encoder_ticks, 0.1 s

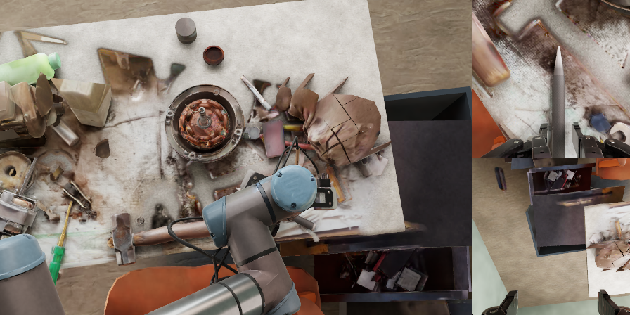R joints 44 -126 110 -94 -70 -41, 375 -504 433, 48 -1 -88, 1 100 0, 88. L joints 27 -53 89 -126 -89 51, 422 -98 22, 0 0 -100, 91 -40 0, 31. Camera 274 -12 1276, 20 1 -98, 5 -100 0
2553,610,3298,977,1248,1583,88,2352,1440,3066,614,1031,2632,31

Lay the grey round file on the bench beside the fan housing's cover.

2553,610,3298,977,1248,1583,88,2351,1444,3070,608,1031,2631,32
